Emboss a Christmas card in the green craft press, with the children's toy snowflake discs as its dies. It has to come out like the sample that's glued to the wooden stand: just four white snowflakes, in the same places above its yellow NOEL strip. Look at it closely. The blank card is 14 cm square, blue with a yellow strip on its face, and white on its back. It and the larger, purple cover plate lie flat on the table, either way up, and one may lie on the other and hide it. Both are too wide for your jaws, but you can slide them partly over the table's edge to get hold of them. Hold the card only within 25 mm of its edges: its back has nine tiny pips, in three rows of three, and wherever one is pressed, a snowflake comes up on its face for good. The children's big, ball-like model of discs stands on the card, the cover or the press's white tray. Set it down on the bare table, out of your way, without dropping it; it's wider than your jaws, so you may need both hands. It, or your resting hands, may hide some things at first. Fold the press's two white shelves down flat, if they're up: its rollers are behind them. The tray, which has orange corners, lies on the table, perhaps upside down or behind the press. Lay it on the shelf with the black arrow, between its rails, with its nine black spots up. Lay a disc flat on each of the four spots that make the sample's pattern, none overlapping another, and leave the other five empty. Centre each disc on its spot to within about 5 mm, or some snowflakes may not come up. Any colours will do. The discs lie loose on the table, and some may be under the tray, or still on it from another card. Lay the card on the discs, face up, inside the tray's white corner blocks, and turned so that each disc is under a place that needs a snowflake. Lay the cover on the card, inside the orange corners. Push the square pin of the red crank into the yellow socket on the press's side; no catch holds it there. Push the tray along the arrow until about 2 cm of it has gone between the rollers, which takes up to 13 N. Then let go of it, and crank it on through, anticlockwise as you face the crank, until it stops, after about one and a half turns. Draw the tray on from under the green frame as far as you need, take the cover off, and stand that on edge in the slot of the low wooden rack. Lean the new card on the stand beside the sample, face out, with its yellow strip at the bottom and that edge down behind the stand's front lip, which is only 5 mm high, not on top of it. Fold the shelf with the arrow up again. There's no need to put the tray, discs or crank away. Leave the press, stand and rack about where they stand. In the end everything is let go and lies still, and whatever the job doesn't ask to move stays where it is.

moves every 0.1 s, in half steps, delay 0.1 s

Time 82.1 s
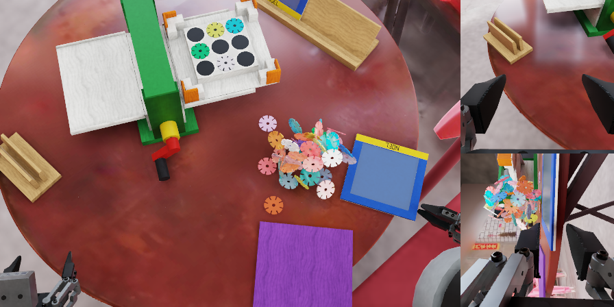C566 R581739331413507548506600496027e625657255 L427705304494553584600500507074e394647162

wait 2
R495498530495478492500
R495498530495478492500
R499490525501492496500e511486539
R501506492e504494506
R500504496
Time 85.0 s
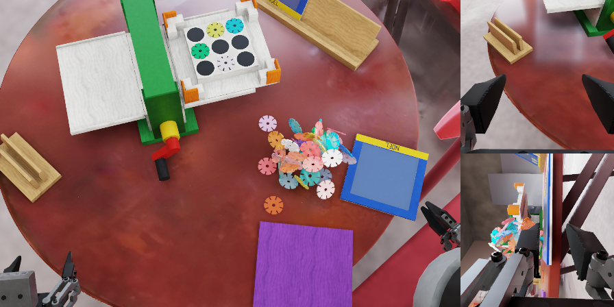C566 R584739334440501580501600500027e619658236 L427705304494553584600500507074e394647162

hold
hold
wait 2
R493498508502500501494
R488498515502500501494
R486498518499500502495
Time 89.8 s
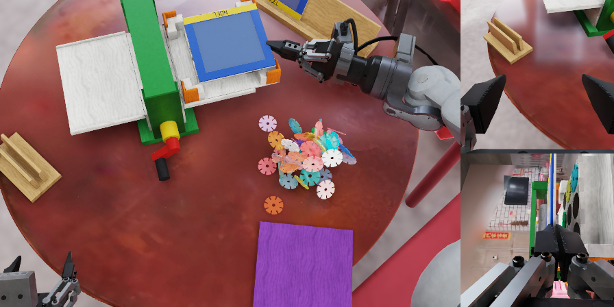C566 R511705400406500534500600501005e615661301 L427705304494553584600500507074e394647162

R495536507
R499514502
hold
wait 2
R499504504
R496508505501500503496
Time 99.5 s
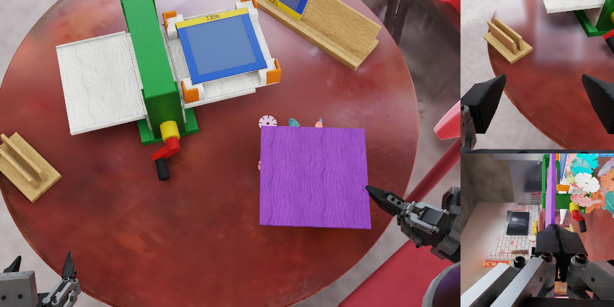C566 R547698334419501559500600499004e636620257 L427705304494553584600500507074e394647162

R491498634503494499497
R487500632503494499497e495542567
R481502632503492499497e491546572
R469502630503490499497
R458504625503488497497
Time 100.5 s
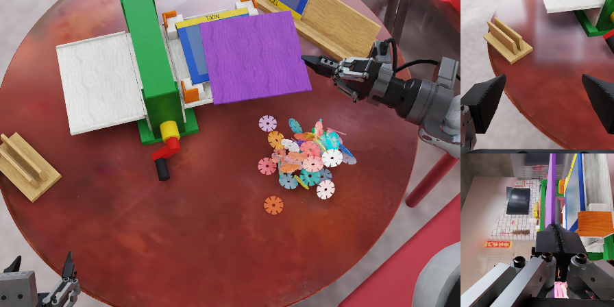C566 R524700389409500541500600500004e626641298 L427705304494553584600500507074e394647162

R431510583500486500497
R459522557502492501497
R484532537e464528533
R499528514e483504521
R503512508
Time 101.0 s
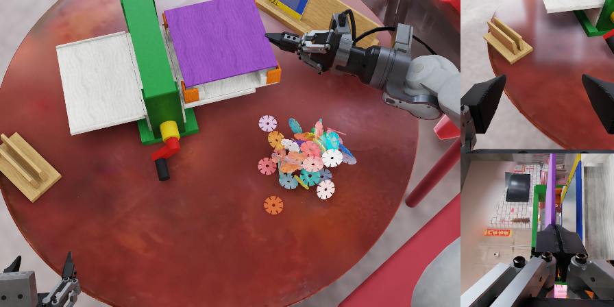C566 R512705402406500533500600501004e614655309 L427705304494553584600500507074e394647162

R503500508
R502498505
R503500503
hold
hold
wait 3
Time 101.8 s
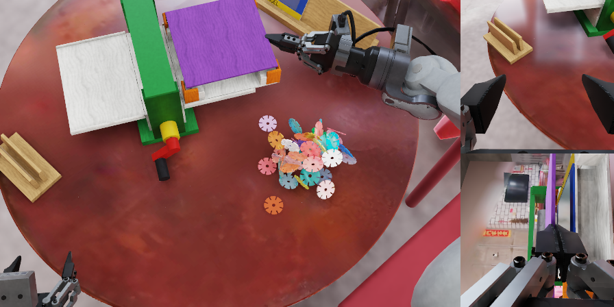C566 R512706403406500533500600501004e613655310 L427705304494553584600500507074e394647162

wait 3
R499500502
R499502504499502497497
Re503488510
Re501490509
R495506496
R497510497
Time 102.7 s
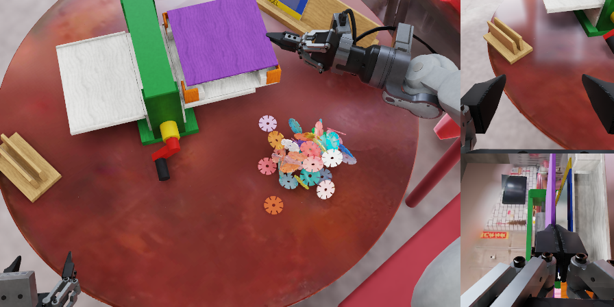C566 R512707404406502534502600500004e614653311 L427705304494553584600500507074e394647162

R499512497
R501514498e494494515
R498508499e494490515
R500506500
hold
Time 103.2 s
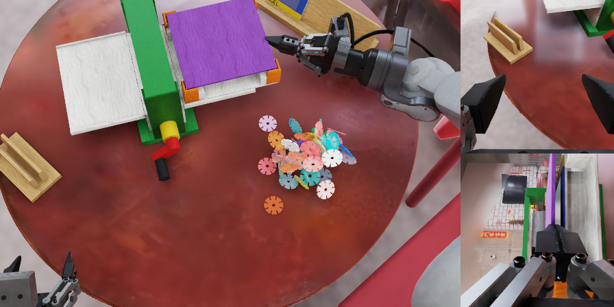C566 R512709403406502534502600500004e613653312 L427705304494553584600500507074e394647162

hold
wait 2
R500492500
R500484500
R497490501
R497502501504498501497
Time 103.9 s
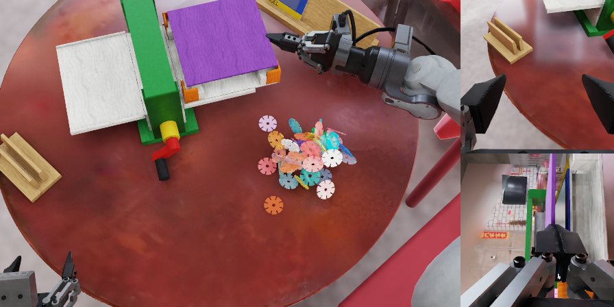C566 R513707404406501534502600500004e613652313 L427705304494553584600500507074e394647162

R497506501e494498510
R500506500e498490510
hold
hold
hold
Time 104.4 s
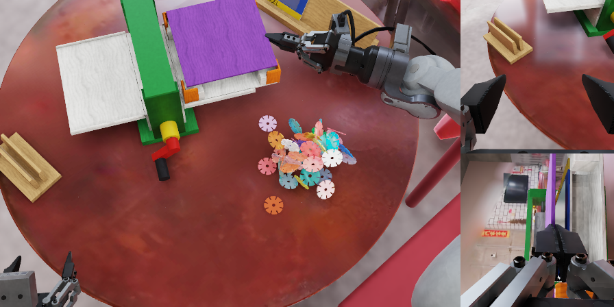C566 R512708404406500534501600502004e612651314 L427705304494553584600500507074e394647162

hold
R499496497
R498492495498500499497
R500496496
R499498497
R499506497
R499510497
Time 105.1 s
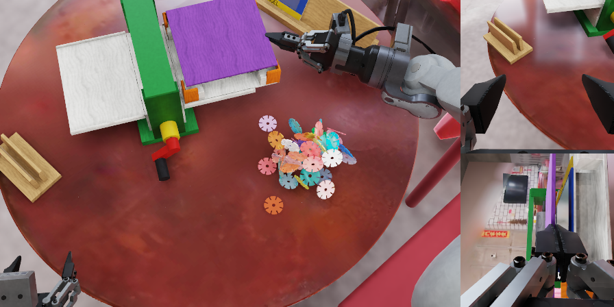C566 R512707404406501534501600501004e613650315 L427705304494553584600500507074e394647162

R500514500e495498509
R502514501e494496510
R502510501
R502504501
hold
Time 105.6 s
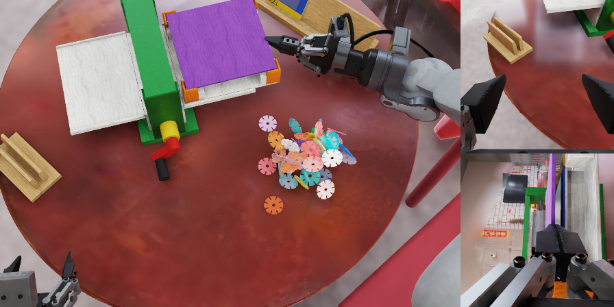C566 R512709403406501534501600501004e612650316 L427705304494553584600500507074e394647162

hold
R500492500
R500482500
R499490504
R498504510
R499508508
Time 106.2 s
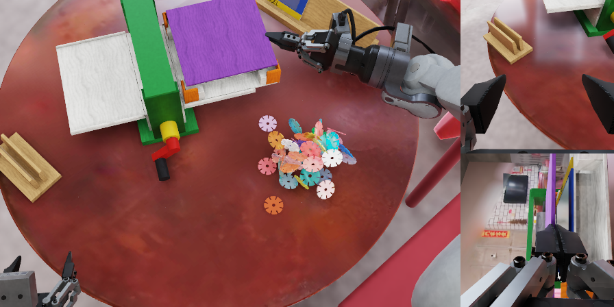C566 R512707404406501534501600501004e613648316 L427705304494553584600500507074e394647162

R500504504
hold
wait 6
R500498496
R501496492
R501496492
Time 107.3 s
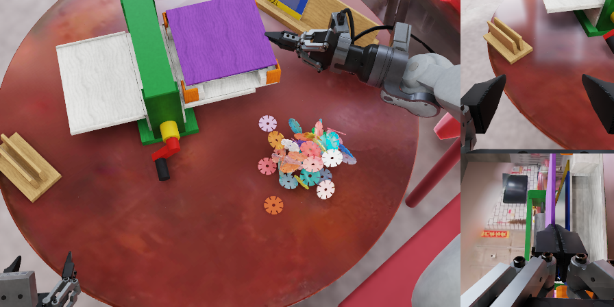C566 R512707405406501534501600501004e612650316 L427705304494553584600500507074e394647162

R499496497
R500500500
R500506500
R500510500
R500510500
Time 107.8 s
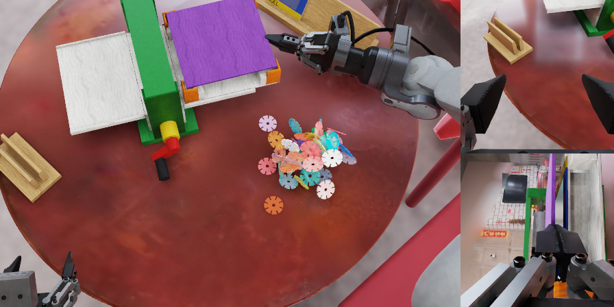C566 R512708404406501534502600501004e612649316 L427705304494553584600500507074e394647162

R501506503e495496509
R502502501e496492509
hold
hold
hold
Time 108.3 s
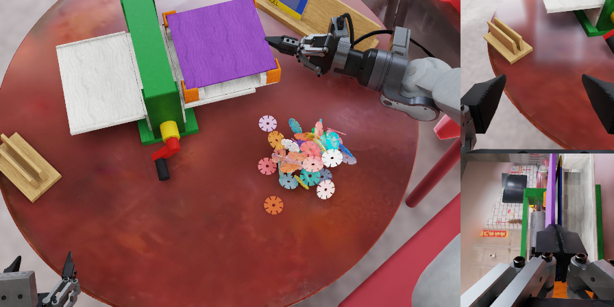C566 R512709404406501534502600501004e611650317 L427705304494553584600500507074e394647162

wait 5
R500506500
R500512500
R500512500500500500514
R499504502500500500510
R499502502500500500507
hold
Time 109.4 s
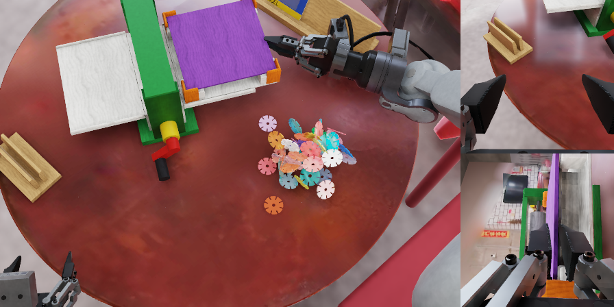C566 R512710404406500534501600501013e611650317 L427705304494553584600500507074e394647162

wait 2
R515502495
R527502491
R544504487503498497540
R553504484507496494540
R531508503524488482540e493486517 L521514519502498501470
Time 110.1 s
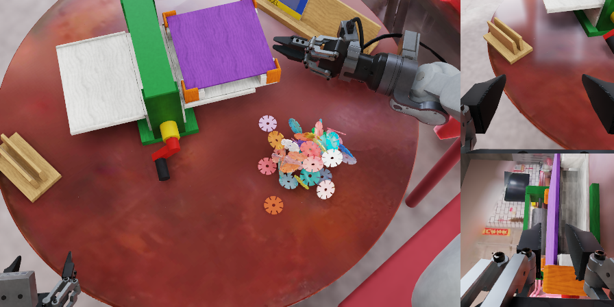C566 R518710402405500532501600503034e612649317 L427705304494553584600500507074e394649163

R501510520543478472540 L539528537503496499470
R487500538550474472540 L560544545503494499479
R490500541550474472530 L558546550504492501494
R492498542551474473515 L566550551503494499500
R491498539551474473506 L558550550502492501500
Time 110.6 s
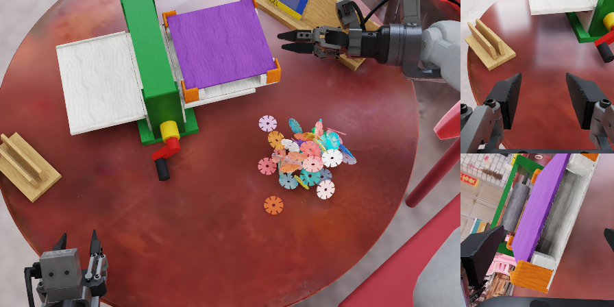C566 R517713405402515512519588544095e605649324 L439712315489550586599500512045e399666176

R491496533548472469500 L558552550502492501500e558584561
R494494526547470469500 L560552551502494501500e566580558
R498486523546468471500 L558552550502492501500
R500486517542466469500 L555552552502492501500
R502482511540464468500 L560552551503492499500
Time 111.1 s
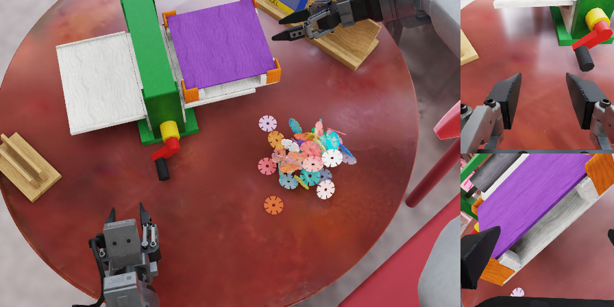C566 R516713410409541495520554582098e597645333 L455723330483547587598500519045e413685193

R503480508540462468500 L555552552504492501500
R504478501538460468500 L552548544502494501500
R501476496536460467500 L543544538499494502500e565532538
R503474493537458465500 L522526521e542520519
R501474492537458465500 L505514504
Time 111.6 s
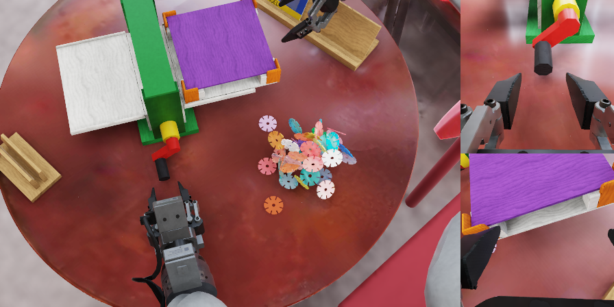C566 R519711410432572486499518598098e595635338 L468732341479544587597500524045e428695206

R498476493531464471500 L492504499
R497480492527468476500 L496500500
R498488493514482486500
R493492495503494497500
hold
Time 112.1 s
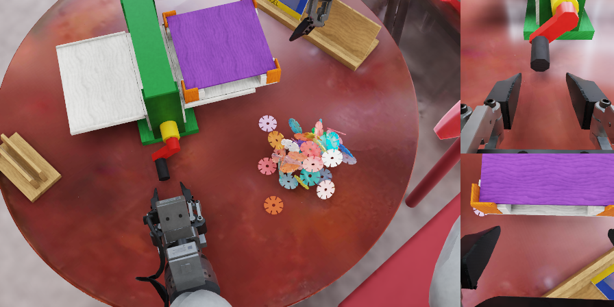C566 R520706409452587489476499597098e596629339 L469733341478545587597500524045e430696206

hold
hold
R498528499502500488500
R496556500505500476500
R483566495506498474500
R482566497508500473500
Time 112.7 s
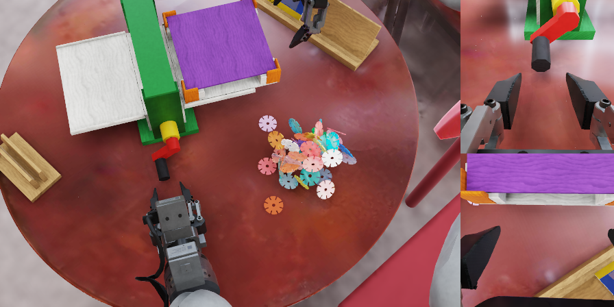C566 R520714410462592491476500597098e593630340 L468733342478545587597500524045e430696206

R472540494505500483500
R458514486
R457500490
R457502490
R453500488
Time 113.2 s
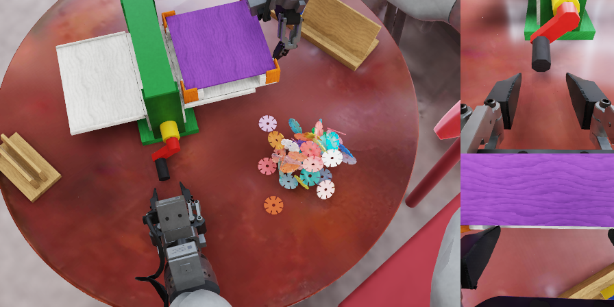C566 R513721408472596493477500597098e587633343 L468733342478544587597500524045e430696206

R451498487
R457498490
R465500491
R471500491e489490506
R471500491e489488506
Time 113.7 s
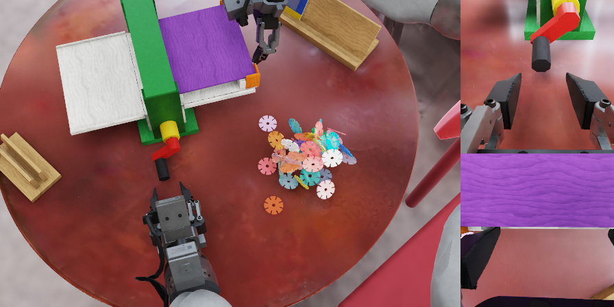C566 R504721406472596494477500597098e583634345 L468733342478544587597500524045e430696206

R472500489
R464498488
R468498488
R477498489
R498490493499496504460
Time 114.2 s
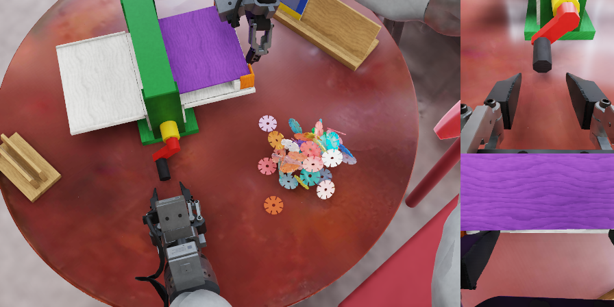C566 R501722406473596494478499597099e582632345 L468733342478544587597500524045e430696206

R516482498499496504460
R516452498500498504460
R511426500500500504470
R480424475495498524482
R461442451490500541491
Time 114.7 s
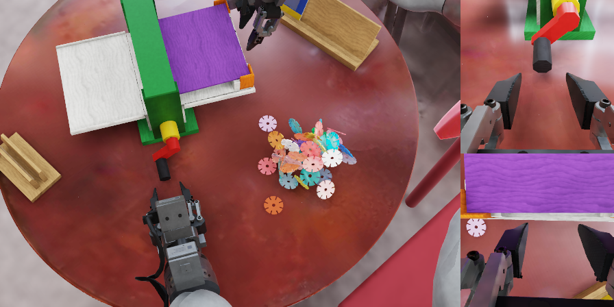C566 R503711404468594492476500597046e587629344 L468733342478544587597500524045e430696206

R466468438489500545500
R462478433489498549500
R460486431489498549500
R464490432488500547500
R460498431486500546500
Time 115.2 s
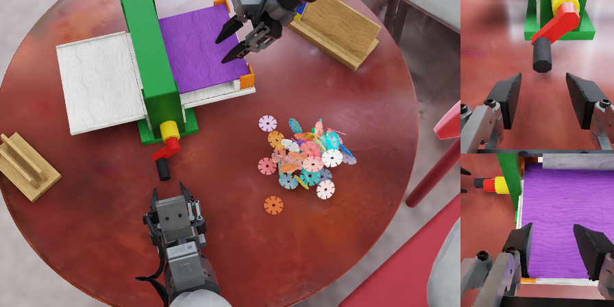C566 R490701387427566483476499597041e601630335 L468733342478544587597500524045e430696206

R462506432486498548500
R466512438488498542500
R473516449490500537500
R486510471494502521500
R501512492
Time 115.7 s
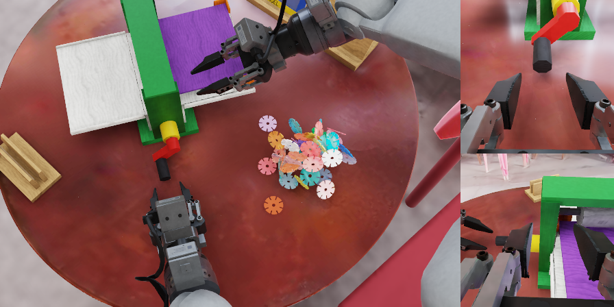C566 R482701373409536477475499597041e604634332 L468733342478544587597500524045e430696206

hold
hold
hold
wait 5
R517498524505500481540
R535496548509500461540
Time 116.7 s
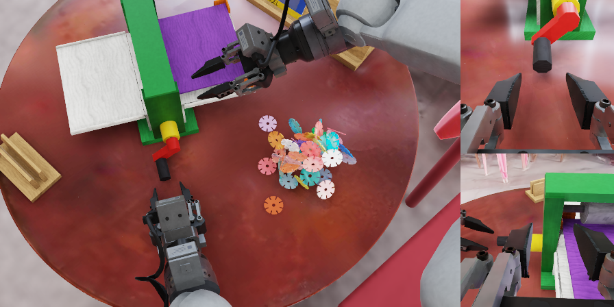C566 R483703373410538478476500597046e604634332 L468733342478544587597500524045e430696206

R543484571514500454540
R546488574515500450528
R549496579516500448516
R546502580514500448507
R545510578514502448500
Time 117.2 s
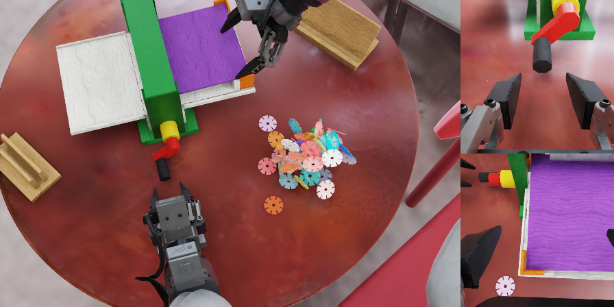C566 R496704390438577484475500597097e600629336 L468733342478544587597500524045e430696206

R547512578514502448500
R537532559510502457500e440508532
R523550545508502469500
R511568521502502484500
R498572506
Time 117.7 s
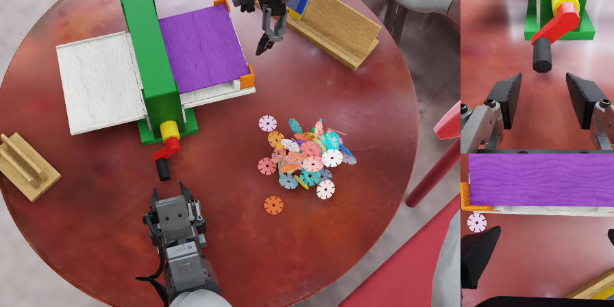C566 R506713406471595494475499597098e587631344 L468733342478544587597500524045e430696206

R491550496
R480524492
R478506496
R483504495
R486502497
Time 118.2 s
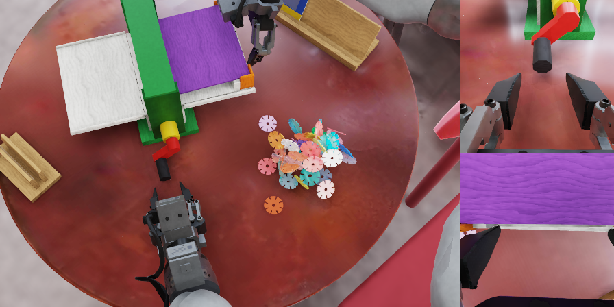C566 R502721405472596494476500597098e583634345 L468733342478544587597500524045e430696206

R481502495e492490505
R483500493e493488506
R490498494
R490498494
R490498494
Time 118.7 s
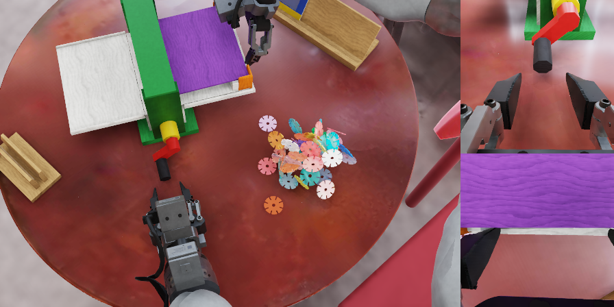C566 R501721405473596494477499597098e582633345 L468733342478544587597500524045e430696206

R490498494
R490498494
R490498494
R491500495
R491500495
R493498495
R495498496
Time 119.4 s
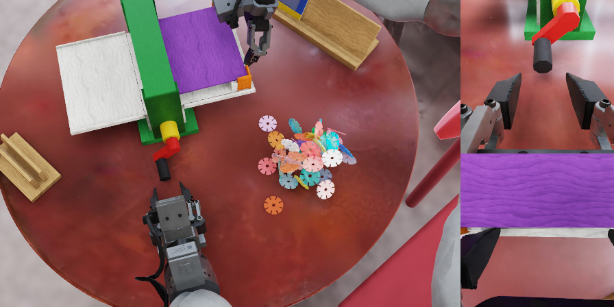C566 R501721405473596494477499597098e581633346 L468733342478544587597500524045e430696206

R495500496
R495500496
R495500496
R495500496
R495498496
R495498496
R495500496
R495500496
R490500494
R485500494
R483500493
R483498493
R491498496
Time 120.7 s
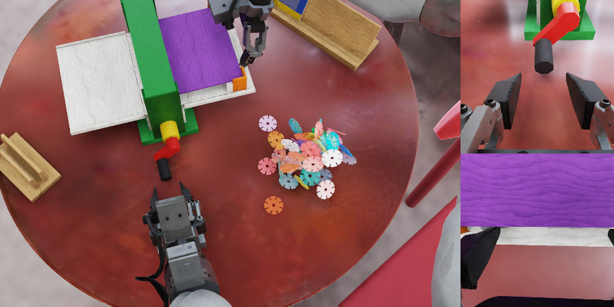C566 R498721404472596494477500597098e581633346 L468733342478544587597500524045e430696206

R494498498
hold
hold
R522498504
R543498510
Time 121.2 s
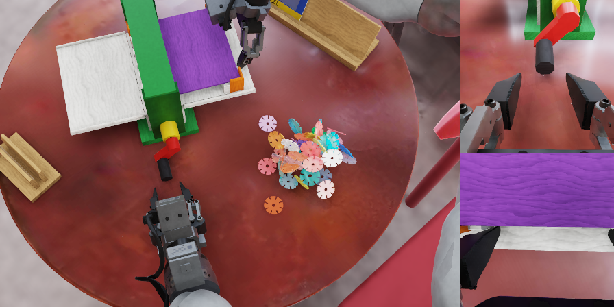C566 R498721403472596493475500597098e581632346 L468733342478544587597500524045e430696206

R546468514502502501460
R539440515503504499460
R505426493498502516460
R482432469493502534472
R481460454490504541483
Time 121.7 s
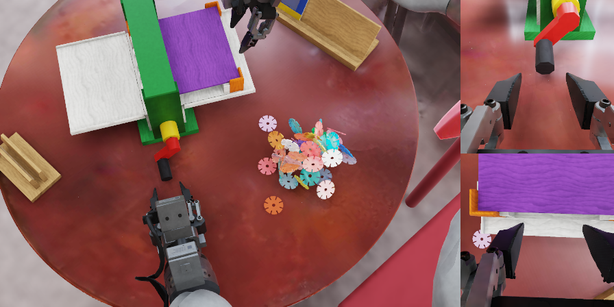C566 R499708401462592490474500597053e588629343 L468733342478544587597500524045e430696206

R472478444488502547492
R473492438488502547500
R474494440488504547500
R473504438486502546500
R472512440486502546500
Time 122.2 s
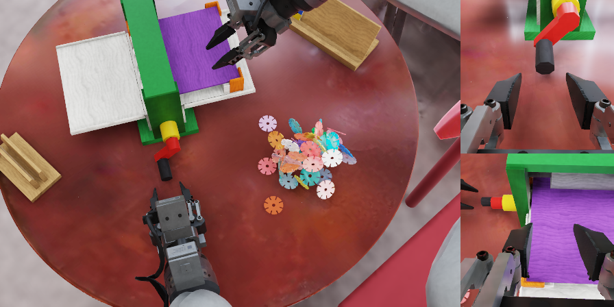C566 R487700384424562481475499597041e602630335 L468733342478544587597500524045e430696206

R478520446488502541500
R482522452489502534500
R494522476493502517500
R510522502
R513508516
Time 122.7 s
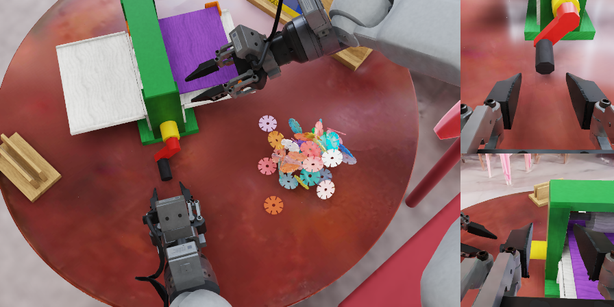C566 R479701371409534476474500597040e603635332 L468733342478544587597500524045e430696206

R512508513
R512508513
R512508513
R512508513
R512508513
R511508511
R510506508
R505504504
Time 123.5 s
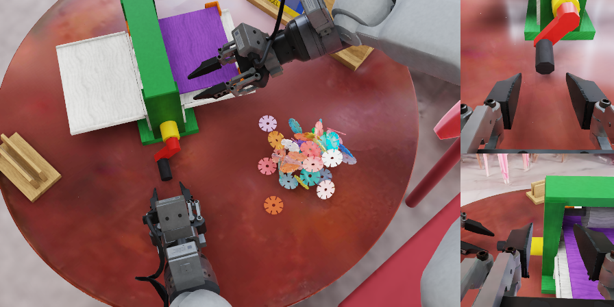C566 R480702372409534477475500597040e603635332 L468733342478544587597500524045e430696206

R505504504
R505504504
R505504504
R505504504
R505504504
R504502501
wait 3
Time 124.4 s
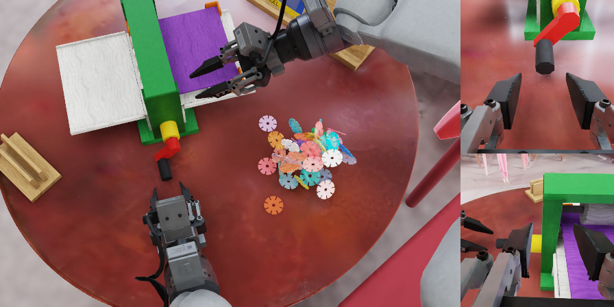C566 R481702373409535477476500597040e603635332 L468733342478544587597500524045e430696208

hold
R481508495 L496504522500500500493
R461514489 L491508544500500500493
R456512485 L486506546500500500495
R466510489 L486506535
R473510492 L489504522500500500461
R477508493 L494502515500500500461
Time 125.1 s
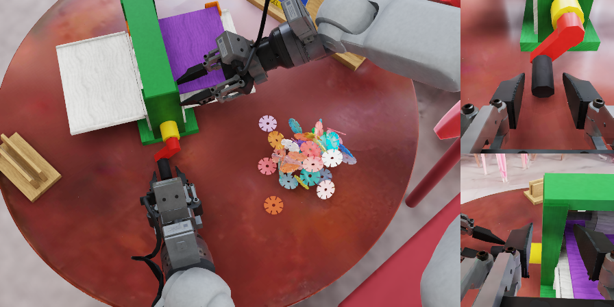C566 R473706371409535477476500597040e600638333 L466734351479544587597500524027e431696212

R486504497 L497502507500500500474
R494500498 L496500505500500500481
R498500499500500500460 L494498504502500501481
R498502499500500500460 L494498504502500501481
R500500500500500500473 L497500503
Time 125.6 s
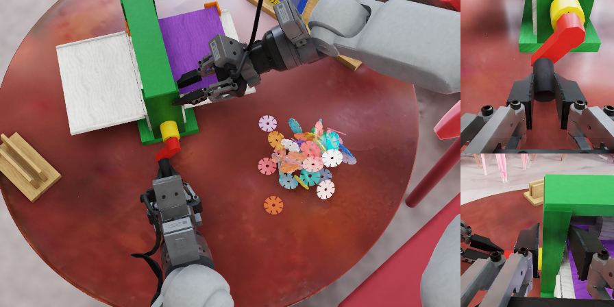C566 R471706371409535478476500597021e599639334 L467735351479545587597500524020e431695213

R501500498500500500480 L497500501
R499500497500500500480 L504504501e496496509
R499500497500500500480 L508508501e499498513
L518512503
L524516505
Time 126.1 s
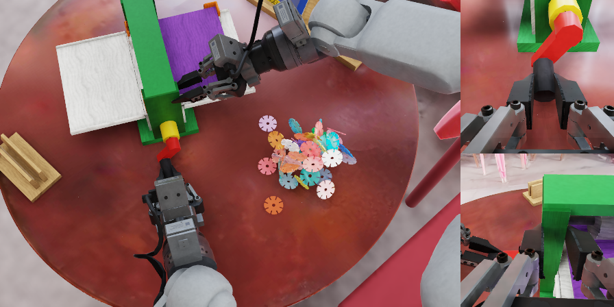C566 R471706371409535478476500597021e599639334 L468735351478544587597500524020e431695215

L531514508
L534510507
L538502508
L538496508
L539488509
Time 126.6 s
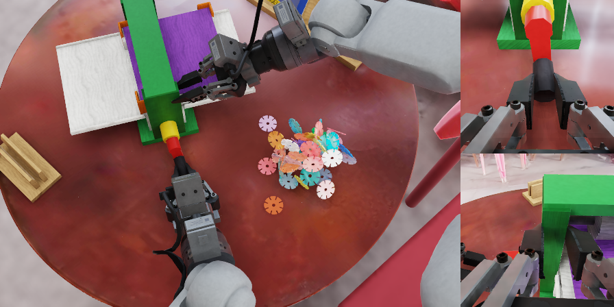C566 R471706371409535478476500597021e599639334 L474736353477544587597500525020e436697218

L539482509
L536472507
L534464507
L528458506
L521454506
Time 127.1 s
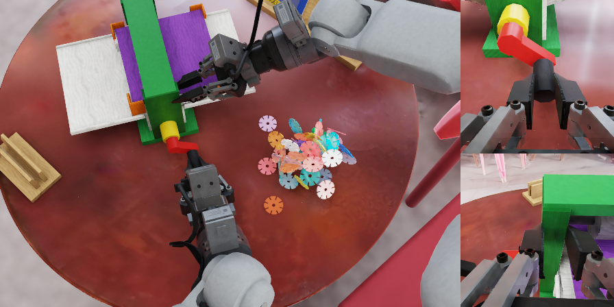C566 R471706371409535478476500597021e599639334 L480732354477545587597502525020e440697221

L512452502e490492515
L502450501e486490514
L492452499
L484458496
L476464495
